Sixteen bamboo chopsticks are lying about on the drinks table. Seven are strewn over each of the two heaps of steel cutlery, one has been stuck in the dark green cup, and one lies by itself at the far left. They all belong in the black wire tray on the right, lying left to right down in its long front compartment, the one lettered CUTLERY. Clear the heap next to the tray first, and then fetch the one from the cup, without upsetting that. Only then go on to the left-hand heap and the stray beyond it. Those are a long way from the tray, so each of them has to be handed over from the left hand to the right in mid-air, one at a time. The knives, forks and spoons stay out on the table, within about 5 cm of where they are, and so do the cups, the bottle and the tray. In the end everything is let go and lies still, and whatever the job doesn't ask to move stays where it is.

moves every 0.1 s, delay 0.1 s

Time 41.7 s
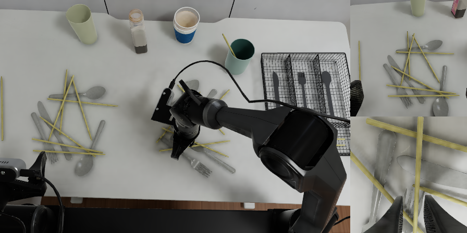C570 R514708308503600500540499592020 L426648286502554584600502497100

R503509500
R503506501
R503504501
R503503501
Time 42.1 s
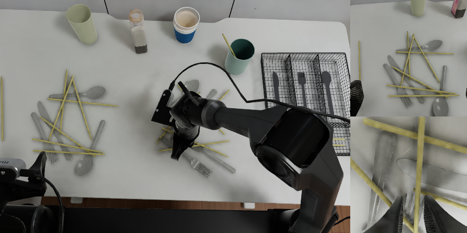C570 R514710308503600500539499592020 L426648286502554584600502497100

R503503501
R503503501
R503503500
R503502500
R502501500500501500481
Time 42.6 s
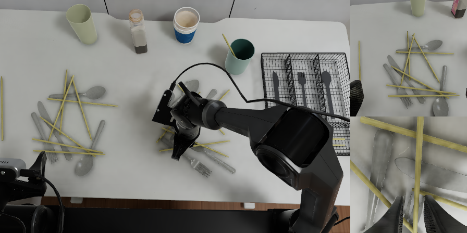C570 R515711308503600500540499592020 L426648286502554584600502497100

R501500500500501500481
R500500500500500500494
hold
hold
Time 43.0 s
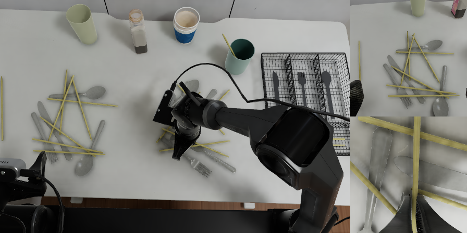C570 R515711308503600500540499592004 L426648286502554584600502497100

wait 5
R500495500
R500491500
R500479500
R499467501
R498457502
R497453502
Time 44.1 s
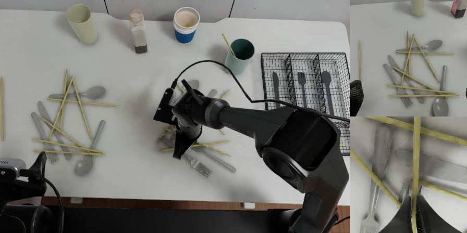C570 R516706308504600500540498592004 L426648286502554584600502497100

R497465501
R497479499
R497489499
R496492500
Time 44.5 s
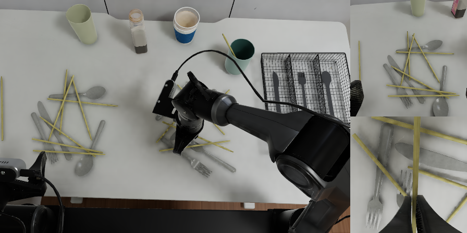C570 R516697309504600501541498591004 L426648286502554584600502497100

R496492500
R496492500
R497494500
R497496500
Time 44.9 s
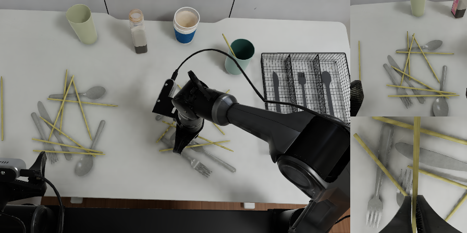C570 R515696309504600501540498591004 L426648286502554584600502497100

R498498499
hold
hold
hold
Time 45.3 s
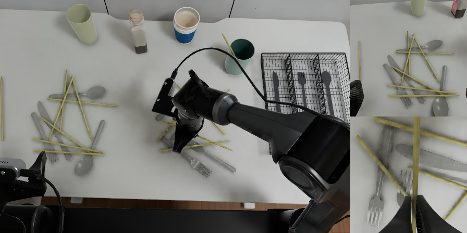C570 R515695309503600501540498591004 L426648286502554584600502497100

hold
R512500500
R525500500500498500498
R538501499500496500498
R545502500500495500498
R546502502500494500498
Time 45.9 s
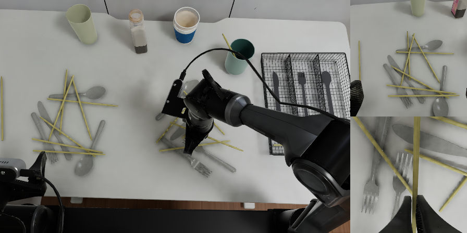C570 R523694308503600500537499593004 L426648286502554584600502497100

R531502502500496500498
R531502502501495501498
R536502501501494501498
R544502501501494501498
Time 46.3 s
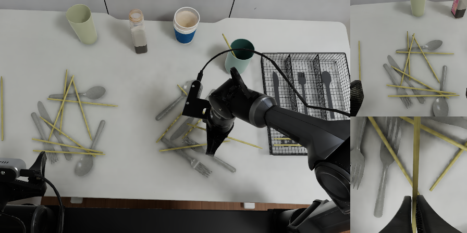C570 R534694308502600500531499595004 L426648286502554584600502497100

R533502501500495500498
R533502501500495500498
R537502500500495500498
R544502499500494500498
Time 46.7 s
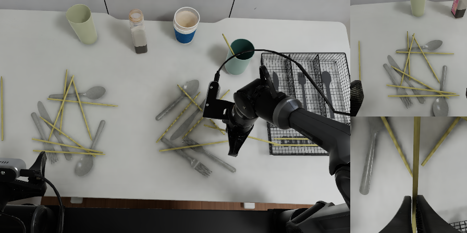C570 R546693308502600500525499597004 L426648286502554584600502497100

R533503499500495500498
R533503500501495501498
R537502500501494501498
R543502499501494500498
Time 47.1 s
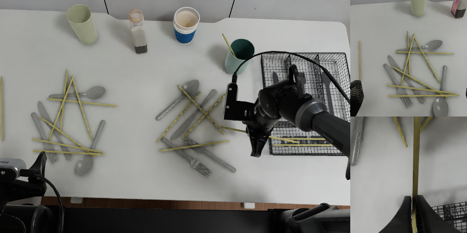C570 R558693307501600500519499598004 L426648286502554584600502497100

R533502498500495500498
R533503498500495500498
R537503499500494500498
R543503498500493500498
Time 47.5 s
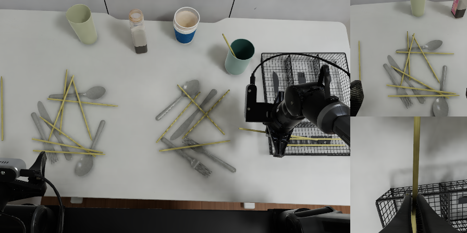C570 R570692307500600501513499599004 L426648286502554584600502497100

R532503498500495500498
R532505498500495501498
R536506498500494501498
R543508498500493500498
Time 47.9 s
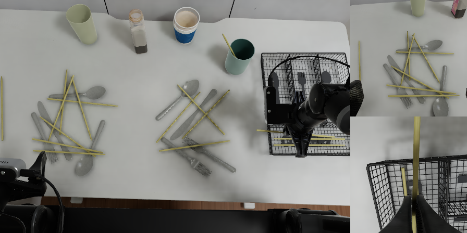C570 R581692307499600501507499600004 L426648286502554584600502497100

R532508498499494500498
R527518498499496500498
R526528500
R527533500500498500498
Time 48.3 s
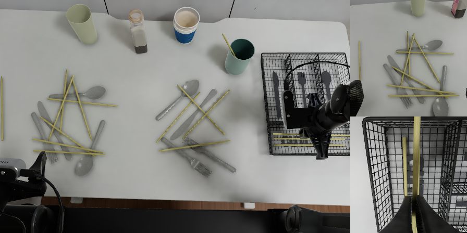C570 R592695306499600501501499600004 L426648286502554584600502497100

R518541498
R508546496
R502540496
R501525496
